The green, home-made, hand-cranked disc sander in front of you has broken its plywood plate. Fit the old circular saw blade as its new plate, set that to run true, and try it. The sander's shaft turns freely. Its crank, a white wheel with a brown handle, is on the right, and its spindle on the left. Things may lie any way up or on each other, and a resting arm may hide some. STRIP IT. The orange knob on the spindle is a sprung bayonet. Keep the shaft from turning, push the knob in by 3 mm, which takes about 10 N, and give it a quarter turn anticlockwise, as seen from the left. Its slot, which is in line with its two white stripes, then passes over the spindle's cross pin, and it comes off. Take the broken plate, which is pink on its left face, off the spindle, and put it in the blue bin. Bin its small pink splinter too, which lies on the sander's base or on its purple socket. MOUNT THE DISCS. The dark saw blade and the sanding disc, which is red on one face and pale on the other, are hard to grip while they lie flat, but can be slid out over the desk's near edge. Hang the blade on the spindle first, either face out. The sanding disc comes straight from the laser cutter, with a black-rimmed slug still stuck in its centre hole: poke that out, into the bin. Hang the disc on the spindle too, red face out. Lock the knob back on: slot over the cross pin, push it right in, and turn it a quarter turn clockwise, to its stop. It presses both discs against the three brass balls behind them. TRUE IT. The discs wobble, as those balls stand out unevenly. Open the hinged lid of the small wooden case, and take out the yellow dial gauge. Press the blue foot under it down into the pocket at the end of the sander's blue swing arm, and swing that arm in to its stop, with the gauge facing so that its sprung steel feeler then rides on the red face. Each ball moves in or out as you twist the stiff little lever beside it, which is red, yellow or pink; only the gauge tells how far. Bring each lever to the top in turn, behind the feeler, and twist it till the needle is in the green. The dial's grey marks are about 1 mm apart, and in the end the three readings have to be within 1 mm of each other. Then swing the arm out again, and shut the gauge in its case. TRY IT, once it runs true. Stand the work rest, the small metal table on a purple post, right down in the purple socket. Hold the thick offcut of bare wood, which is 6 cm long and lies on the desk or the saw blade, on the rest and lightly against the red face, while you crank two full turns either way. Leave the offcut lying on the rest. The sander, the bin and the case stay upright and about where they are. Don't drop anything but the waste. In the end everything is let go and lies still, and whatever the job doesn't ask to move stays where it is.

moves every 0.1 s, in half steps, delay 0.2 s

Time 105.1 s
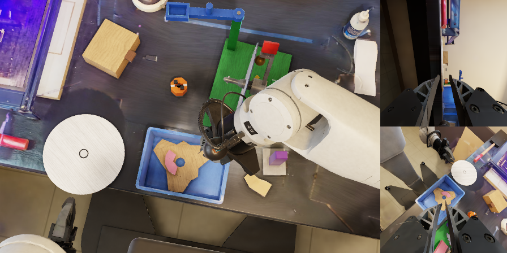C576 R506717289457590489445484582013e602665255 L434764272520500598500400500026e409689187

R512506503502496484500e490470519
R510504503503498490500e493478513
R508502503501500494500e498486504
R504502502e498494502
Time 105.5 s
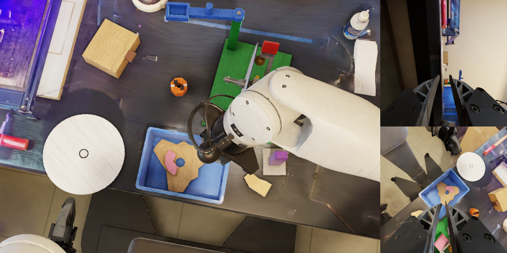C576 R508718289469594490440488579013e600658260 L434764272520500598500400500026e409689187

hold
hold
hold
hold
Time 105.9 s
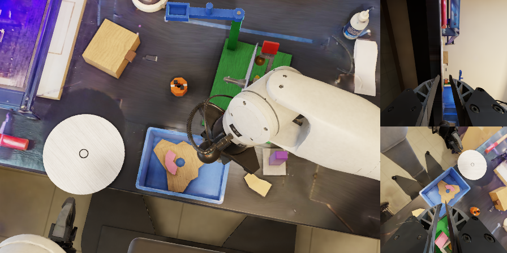C576 R509719289470595490439489579013e600657261 L434764272520500598500400500026e409689187

L500504504
L503510510
L506506519
L509502525
L507498525
L504498516
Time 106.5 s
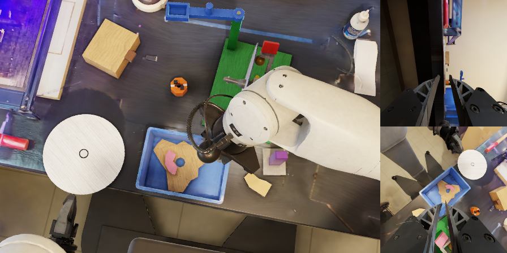C576 R509719289471595490439489579013e600657261 L434766275520501598500400501026e409690188

L503498512e508504497
L503498512e508504497
L503496514
L503498512
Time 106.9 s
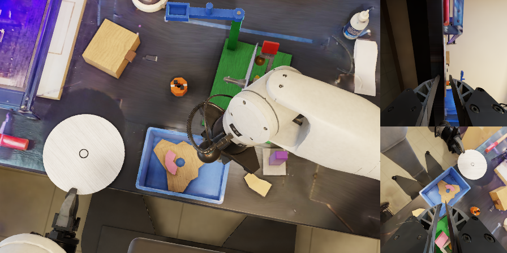C576 R509719289471595490439489579013e600657261 L435766278520501598500400501026e410692189

L503498512
L503498512
L503496512
L501496508
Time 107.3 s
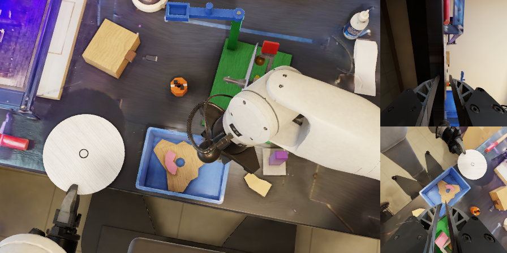C576 R509719289471595490439489579013e600657261 L436766280520501598500400501026e410692189

L500498504
hold
hold
hold
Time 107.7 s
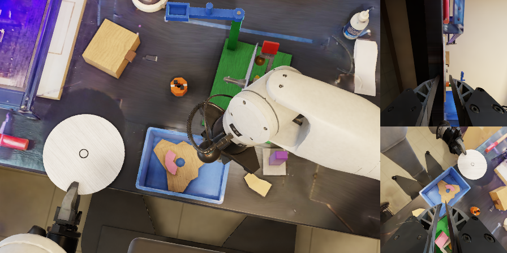C576 R509719290471595490439489579013e600657261 L436766281520500598500400500026e410692189

hold
R500500500500500500486 L500498500500500500474
R500500500500500500486 L500496500500500500474
L500496500500500500488
Re502476502
Re502476502
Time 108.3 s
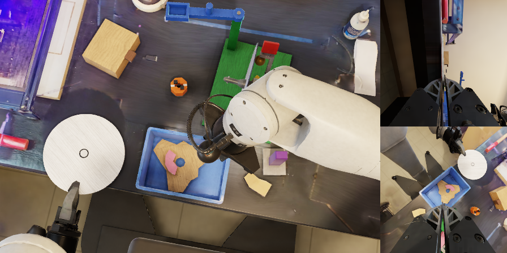C576 R509719290471595490439489579000e600656261 L436765282520500598500400500004e410692189

R504498502
L500478498
L500456498
L502438498500506500496
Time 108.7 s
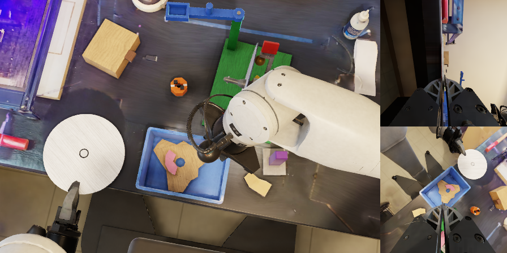C576 R509719290471595490440490579000e600654261 L436764282520500598500400500004e409691189

L506432497498510500496
Re500478500 L516430500496520502496e459434492
Re500474502 L526432499496530502496e452428503
L536438502496532502496
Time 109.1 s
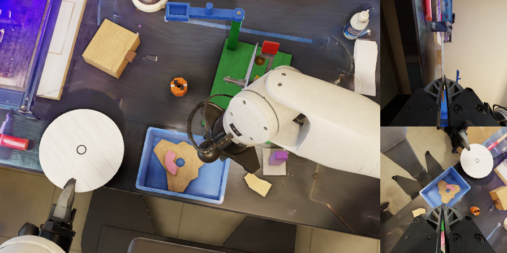C576 R509719289470595490440489579000e600653261 L437753282525502597501400502004e403681187

L549444505494534505496
L536462502498524502496
L543472504498522502496
L559472508496524504496
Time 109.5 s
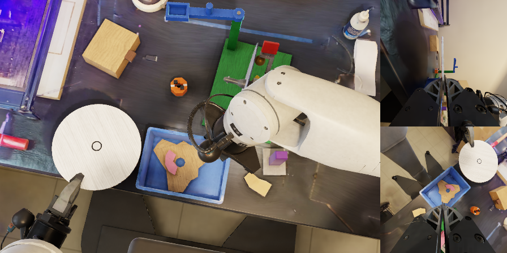C576 R509719290471595490440490579000e600650261 L445741283545506589504400505004e394669190

Re498484502 L557468510498524502496
Re498482502 L557474508498526504496
L567478507497530506496e477490533
L549482507498522504496e486496522
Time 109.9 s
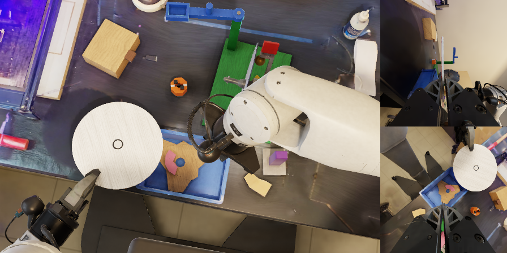C576 R509719290470595490440489579000e600649261 L455737285559510580508401507004e389665196

L543484506498522504496
L553488505495530507496
R488508503 L557482504495534509496
R476516504 L551482505493534509496
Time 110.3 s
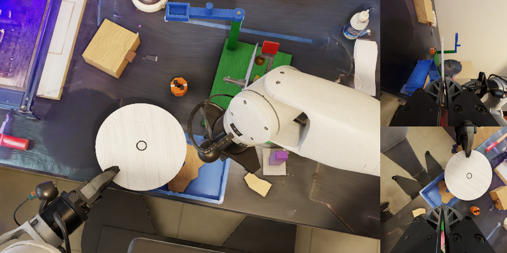C576 R509719290471595490440489579000e599648262 L466735285572516567514401509004e385663202

R474522505 L544484501493534509496
R475520507e478500522 L540486500493534509496
R486512503e487496513 L524490500496520504496
R490510505 L520490502498518504496
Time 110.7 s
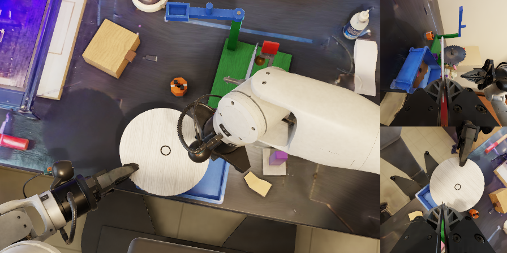C576 R505722290470595490439489579000e597649265 L475732286585525547523403511004e380661214

R484512506 L522494500494520505496
R484514504 L524488502496520504496
R492508503 L514492501498512502496
R494506503 L506492501
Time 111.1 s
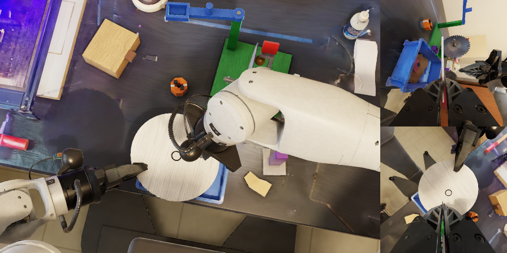C576 R501724291470595490439489579000e594649268 L480732286589531533529405511004e378659222

R492508505 L502496502
R492508503
R492508503
R492506503
